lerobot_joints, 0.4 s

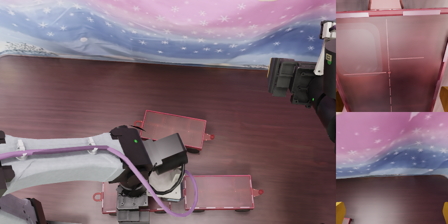R joints 22 53 66 -48 19 12, 277 -223 321, 84 -2 -54, -1 -100 1, 93. L joints -61 88 47 -50 2 22, 103 73 37, -5 1 -100, -99 -11 5, 93. Camera -79 -12 827, 44 4 -90, 9 -100 0
{"right_j1.pos": 22.3, "right_j2.pos": 53.2, "right_j3.pos": 66.2, "right_j4.pos": -47.9, "right_j5.pos": 19.5, "right_j6.pos": 12.3, "right_grip.pos": 100, "left_j1.pos": -61.5, "left_j2.pos": 88.4, "left_j3.pos": 46.8, "left_j4.pos": -50.4, "left_j5.pos": 2.4, "left_j6.pos": 22.0, "left_grip.pos": 100}

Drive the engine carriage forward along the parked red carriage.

{"right_j1.pos": 22.3, "right_j2.pos": 53.2, "right_j3.pos": 66.2, "right_j4.pos": -47.9, "right_j5.pos": 19.5, "right_j6.pos": 12.3, "right_grip.pos": 100, "left_j1.pos": -61.5, "left_j2.pos": 88.8, "left_j3.pos": 47.4, "left_j4.pos": -50.5, "left_j5.pos": 2.4, "left_j6.pos": 21.0, "left_grip.pos": 91}
